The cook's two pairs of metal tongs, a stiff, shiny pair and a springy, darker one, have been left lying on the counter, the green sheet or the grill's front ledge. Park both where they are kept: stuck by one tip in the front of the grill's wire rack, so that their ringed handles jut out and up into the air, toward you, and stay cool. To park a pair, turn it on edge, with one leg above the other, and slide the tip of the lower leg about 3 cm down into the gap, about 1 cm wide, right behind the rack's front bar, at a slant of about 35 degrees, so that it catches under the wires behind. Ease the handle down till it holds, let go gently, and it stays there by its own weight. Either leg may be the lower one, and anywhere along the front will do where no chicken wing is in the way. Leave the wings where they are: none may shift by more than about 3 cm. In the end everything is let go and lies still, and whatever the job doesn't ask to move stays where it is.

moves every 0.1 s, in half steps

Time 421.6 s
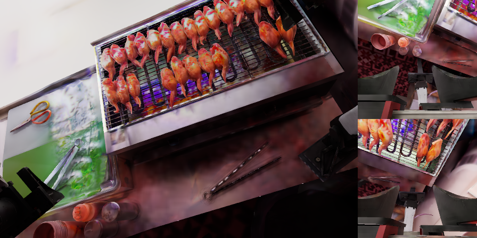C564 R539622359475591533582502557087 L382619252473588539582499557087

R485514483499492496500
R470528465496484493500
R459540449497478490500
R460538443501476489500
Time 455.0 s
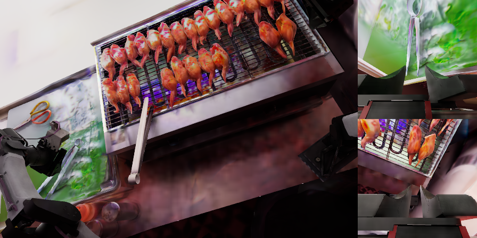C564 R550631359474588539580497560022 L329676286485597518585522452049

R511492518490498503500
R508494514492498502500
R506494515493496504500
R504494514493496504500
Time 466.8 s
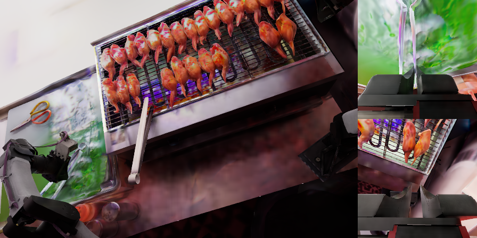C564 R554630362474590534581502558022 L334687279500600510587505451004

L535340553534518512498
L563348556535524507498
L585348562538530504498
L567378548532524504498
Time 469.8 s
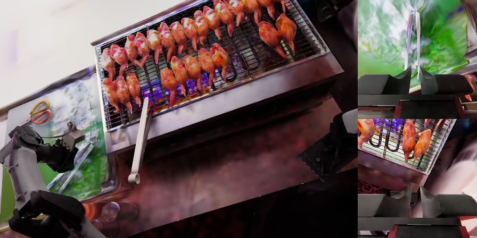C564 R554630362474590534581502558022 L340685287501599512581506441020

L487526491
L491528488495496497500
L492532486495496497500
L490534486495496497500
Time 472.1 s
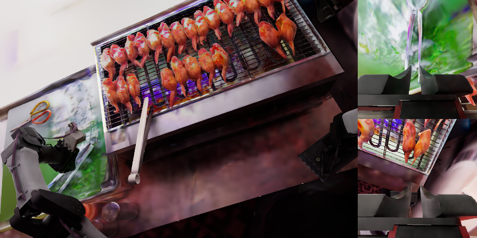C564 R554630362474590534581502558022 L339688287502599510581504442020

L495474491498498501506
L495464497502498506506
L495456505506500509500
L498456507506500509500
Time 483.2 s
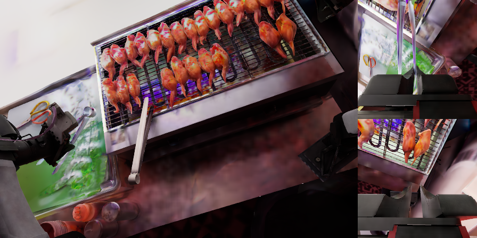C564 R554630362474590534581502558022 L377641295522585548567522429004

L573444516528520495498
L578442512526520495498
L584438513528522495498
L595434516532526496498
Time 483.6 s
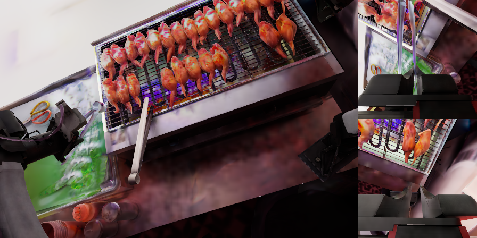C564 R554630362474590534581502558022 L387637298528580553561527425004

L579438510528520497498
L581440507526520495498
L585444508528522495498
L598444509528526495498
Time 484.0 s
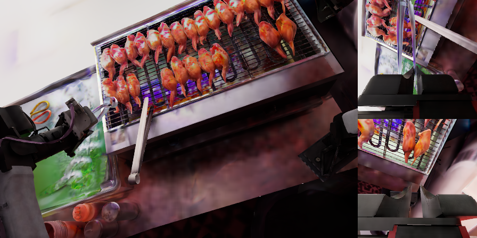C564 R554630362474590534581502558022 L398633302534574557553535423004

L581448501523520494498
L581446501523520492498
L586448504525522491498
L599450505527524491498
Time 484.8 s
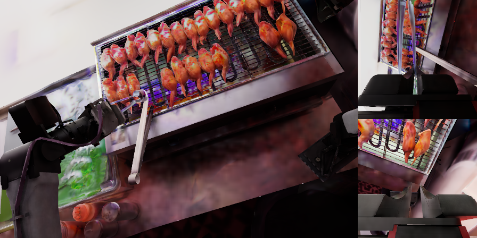C564 R554630362474590534581502558022 L422627308549563561537548420004

L579456493518520491498
L577456492518518489498
L583456494520520488498
L595456497522524488498
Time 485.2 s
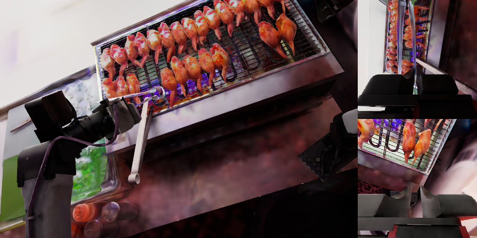C564 R554630362474590534581502558022 L433625311556557560530554421004

L578458489516520490498
L575458488516518490498
L581456493518518489498
L594456493519522487498
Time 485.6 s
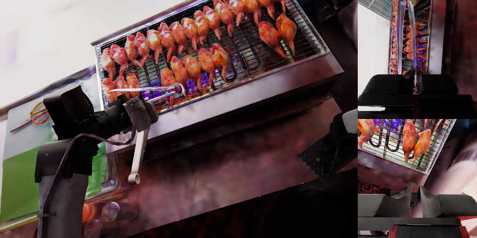C564 R554630362474590534581502558022 L446623314563551559524559423004

L571462487513518488498
L569464486513518488498
L577462492515518488498
L590462494515520486498
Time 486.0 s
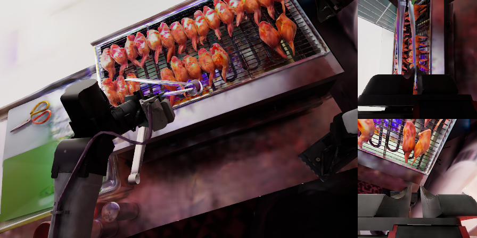C564 R554630362474590534581502558022 L457621316570544557520564426004

L571470487509518487498
L568480490507516486498
L576486498507516486498
L587488501507518486498
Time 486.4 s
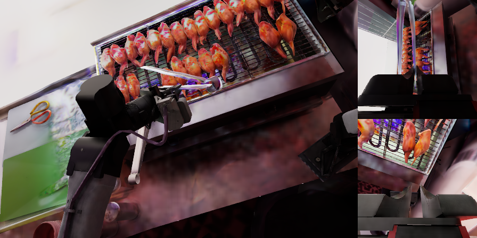C564 R554630362474590534581502558022 L470617317577535554518569429004

L569498496501516487498
L566502499499516488498
L571498502502516485498
L584496504504518484498
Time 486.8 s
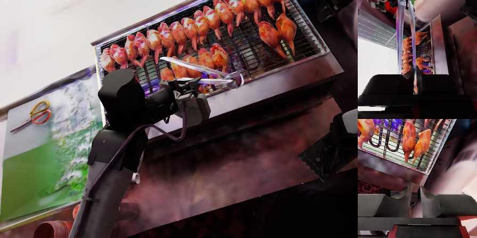C564 R554630362474590534581502558022 L481617319582529549517570431004

L567500494499516488498
L567504494497514488498
L573498501502514485498
L582496505504516482498
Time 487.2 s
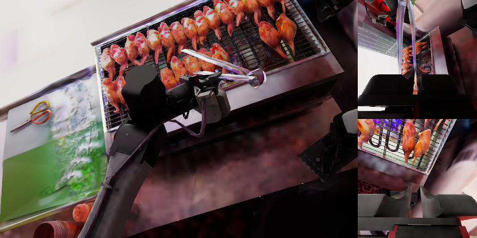C564 R554630362474590534581502558022 L493617321587522544516572432004

L564502497499514488498
L562510498497514488498
L569500502500514485498
L582500503502516483498
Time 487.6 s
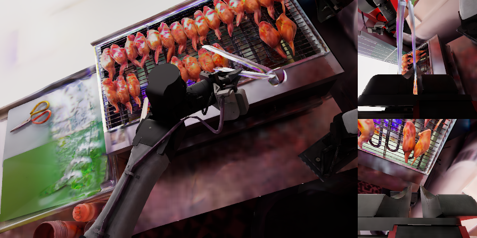C564 R554630362474590534581502558022 L505621323591516538516571431004

L564498497498514486498
L560496500500514485498
L566488505504514482498
L572494507503516481498
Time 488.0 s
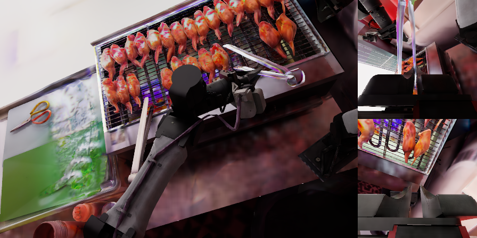C564 R554630362474590534581502558022 L516626324594510532517570430004

L576512506501518481498
L570518506499516482498
L553508504498514486498
L539506506499510488498
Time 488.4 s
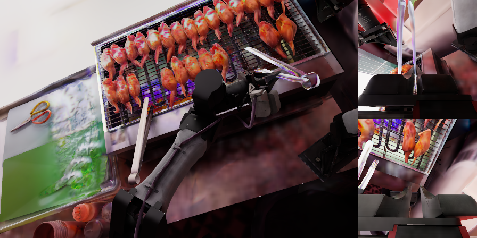C564 R554630362474590534581502558022 L526636326597504526516567427004

L531494506503510487498
L526492505505508488498
L523492502504508491498
L517490502504506493498
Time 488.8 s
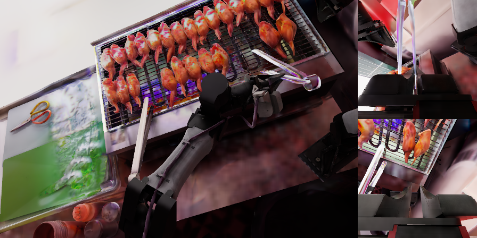C564 R554630362474590534581502558022 L529641327597501523517566426004

L513484503504506493498
L509480504507504494498
L509480504507504494498
L507480504507504494498
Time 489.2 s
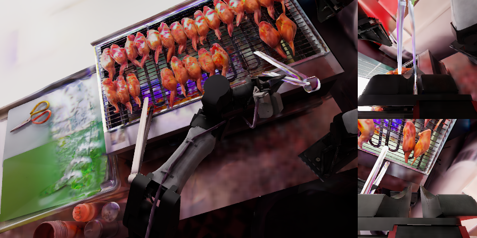C564 R554630362474590534581502558022 L530644327598500522517565426004

L507482504507504494498
L507482504507504494498
L505478505507504496498
L505472503505502497498
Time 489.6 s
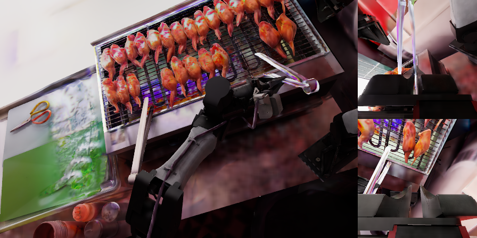C564 R554630362474590534581502558022 L531646328598499521517565426004

L505466503507502496498
L503464503507502496498
L503464503507502496498
L505464503507502496498
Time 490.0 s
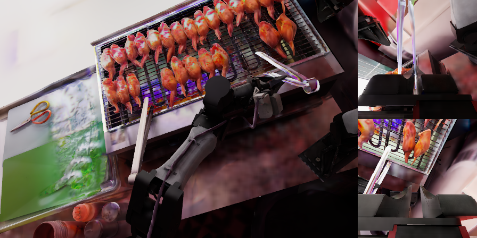C564 R554630362474590534581502558022 L531645328598499521517566426004

L502470501505502497498
L500482500
L499490498
L500492500
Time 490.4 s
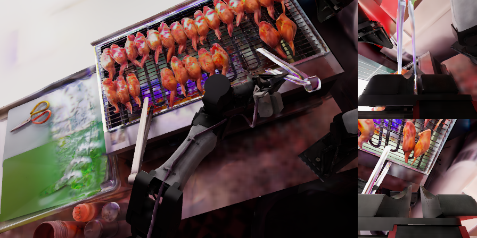C564 R554630362474590534581502558022 L531643328598497520517566427004

L500492500
L500494500
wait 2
L495508503
L493518506502498501498
L495528505
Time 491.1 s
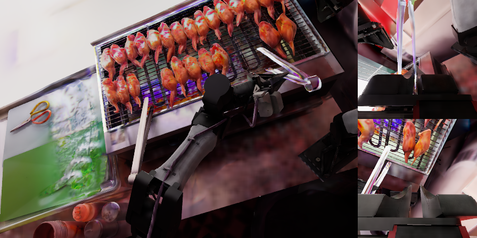C564 R554630362474590534581502558022 L532642328598497520517567428004

L497538505
L497542505
L495552505
L495554503
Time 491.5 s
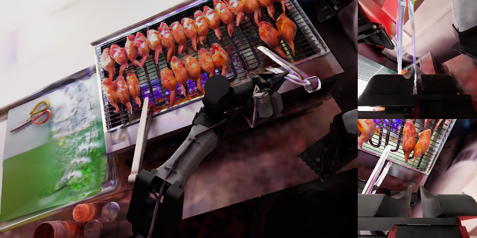C564 R554630362474590534581502558022 L532642328598495520518568429004

L495554503
L493558504
L492564502495500503498
L492564502495498503498
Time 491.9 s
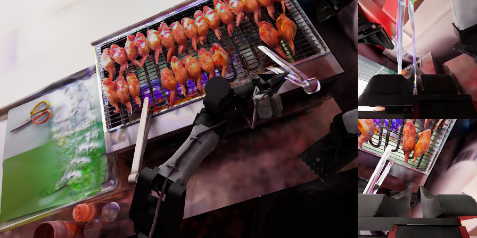C564 R554630362474590534581502558022 L532644329598494519518569430004

L490562503493498506498
L490558501491498506498
L490554501491498506498
L490554501491498506498
L490554501491498506498
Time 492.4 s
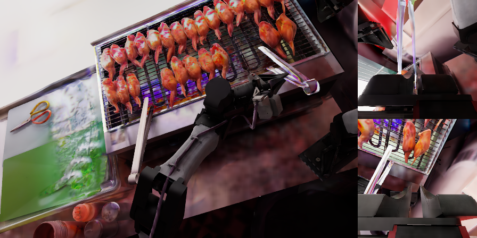C564 R554630362474590534581502558022 L532645329598494519518569430004

L490554501493498506498
L490544503495498503498
L493528504
L495514503
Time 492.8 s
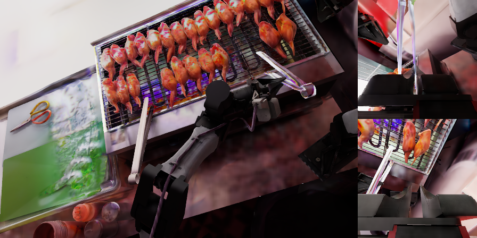C564 R554630362474590534581502558022 L531650329598496520517568429004

L498512501
L498510501
L500510500
L500508500
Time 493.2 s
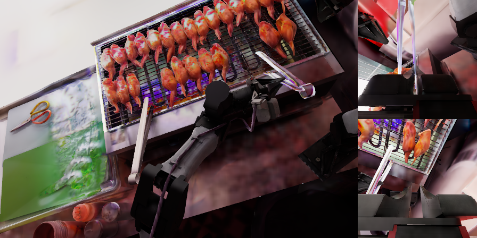C564 R554630362474590534581502558022 L531650329598496520517569429004

L500508500
L500508500
L500508500
L500506500
L500506500
L502506499
L502506499
L500506500
L501506498
L501504498
L501504498
L501504498
L501504498
L499508504
L497510511
L497514513501500502498
L497516513
L502512508507502502498
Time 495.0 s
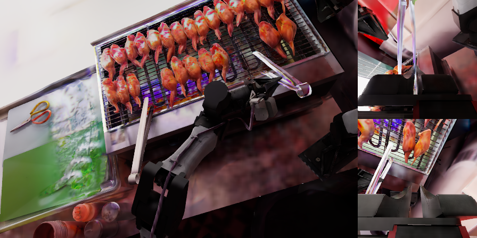C564 R554630362474590534581502558022 L529652331597497522518569430004

L505510505509504504498
L506510500511504503498
L508510498514504505498
L507512494516504504498
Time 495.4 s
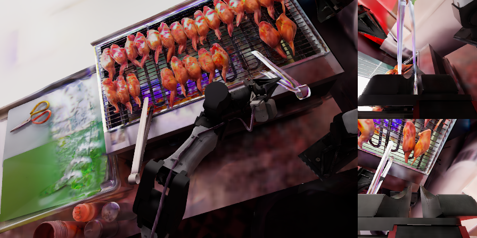C564 R554630362474590534581502558022 L529654332597497522517572433004

L508512492518506504498
L508512490518506505498
L510512489518504505498
L508510485520504505498
